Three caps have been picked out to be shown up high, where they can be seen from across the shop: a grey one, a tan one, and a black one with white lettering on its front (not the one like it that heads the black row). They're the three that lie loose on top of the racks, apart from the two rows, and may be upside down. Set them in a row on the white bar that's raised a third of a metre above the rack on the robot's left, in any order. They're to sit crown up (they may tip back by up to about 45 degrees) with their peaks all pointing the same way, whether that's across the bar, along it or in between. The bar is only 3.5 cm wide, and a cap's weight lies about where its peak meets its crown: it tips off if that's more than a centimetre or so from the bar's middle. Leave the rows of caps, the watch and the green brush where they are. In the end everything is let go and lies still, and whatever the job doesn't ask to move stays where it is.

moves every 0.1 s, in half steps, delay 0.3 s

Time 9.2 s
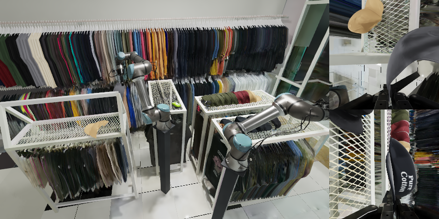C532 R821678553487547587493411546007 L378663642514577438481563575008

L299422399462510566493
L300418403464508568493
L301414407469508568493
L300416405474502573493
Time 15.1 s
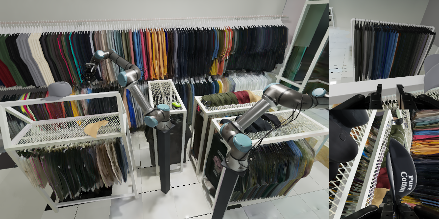C532 R765673573451539578470408527007 L318631583486556418402480503027

R269452527526458503494 L657464507529446531500
R270454531522458506493 L657468505529446530500
R269454535520458511494 L657470505526444528500
R272458545510458516494 L657472505524444527500
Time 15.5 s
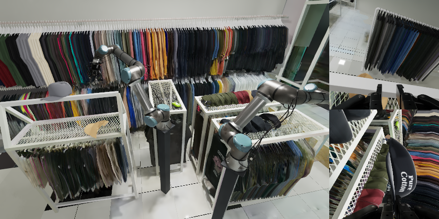C532 R741668576439532572466407513007 L334627584494564424407469481027

R274462553502458522493 L659472505524442527500
R274466559494456524493 L658474503523442525500
R275468563487456528493 L658476503521440523500
R274470561481454528494 L658478501520440521505
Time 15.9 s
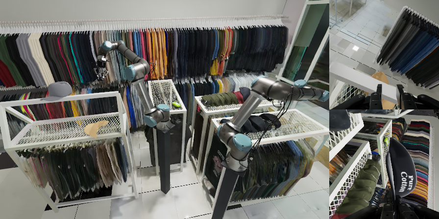C532 R710662582424523561470405499007 L355622584503573432420461454027

R276470560477454529493 L658480501518440520505
R274472553474452528494 L660482500517438516505
R274470544472452528494 L659484499517438516505
R271468535470452527494 L661486498514438513500
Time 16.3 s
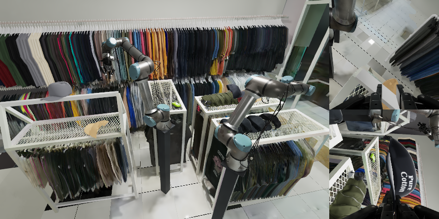C532 R686659588413517547480402499007 L371620584511579440436459435027

R271466527469452525494 L661486498514436513500
R270462514467450523494 L661488496511436510500
R270462506467450523494 L661490496511436510500
R271460495466450521494 L660492494508434506500
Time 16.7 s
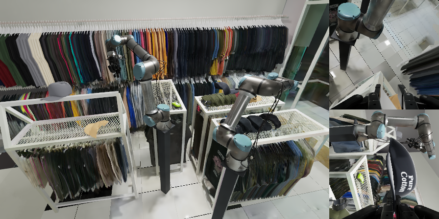C532 R655654595404510525492401508007 L393617584520585451461461417033

R271458489466450521493 L658492495507434504500
R272458485466450520493 L659494492505434503500
R271458481466450520494 L659496492504432501500
R272464483468452521493 L659496490504432499500
